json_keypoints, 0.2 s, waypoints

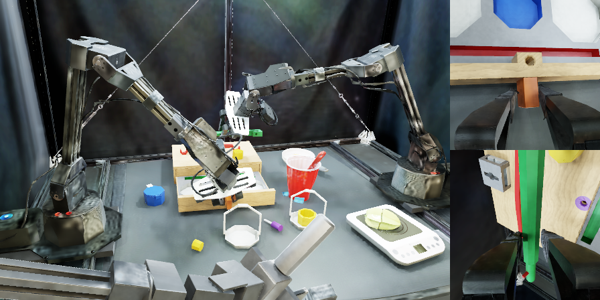R 238 61 159, 60 21 -77, -79 3 -61, 16. L 26 92 44, 63 -25 -74, -9 -96 25, 16. Camera -745 287 525, 90 -21 -39, -23 -97 1
{"right": {"points": [166.7, 36.0, 251.8, 252.6, 60.9, 169.9, 224.2, 61.9, 148.2]}, "left": {"points": [-49.1, 122.0, 133.0, 24.6, 74.9, 48.9, 27.7, 109.6, 39.9]}}

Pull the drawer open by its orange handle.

{"right": {"points": [157.6, 40.1, 246.3, 236.0, 66.6, 158.9, 219.9, 67.5, 147.0]}, "left": {"points": [-49.1, 122.0, 133.0, 25.2, 81.2, 47.3, 27.1, 103.2, 41.6]}}
